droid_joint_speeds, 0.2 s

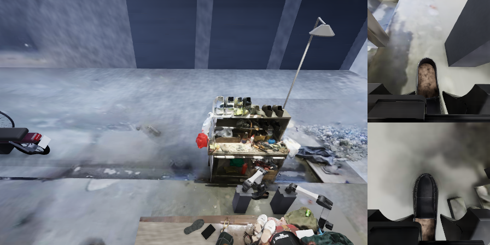R joints -132 171 93 0 27 62, -311 -529 -245, -45 18 -87, 30 95 4, 73. L joints -52 173 67 49 30 28, 173 -80 -247, -10 -68 -73, -99 3 11, 74. Camera -1209 934 1946, 81 2 -59, 3 -100 0

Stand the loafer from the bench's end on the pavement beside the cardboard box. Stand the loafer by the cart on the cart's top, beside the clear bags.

[0.00, 0.11, 0.13, -0.01, 0.00, 0.00, 0.02, -0.01, 0.13, 0.13, 0.00, -0.01, -0.01, 0.00]
